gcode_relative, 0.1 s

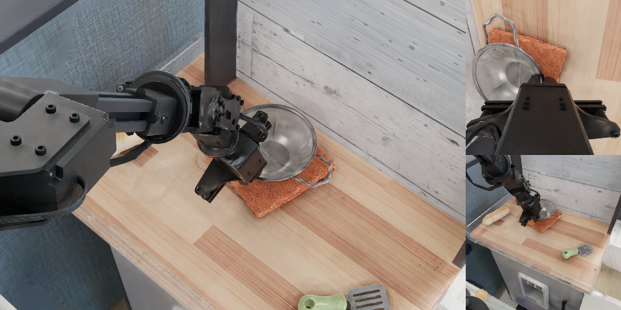R 324 84 39, 34 0 -94, -94 -2 -34, 6. Camera 30 -173 624, 42 39 -82, 68 -74 0

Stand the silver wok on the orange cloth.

G91 G1 X0.7 Y0.2 Z0.8 A0.0 B-0.2 C0.0 S30.3
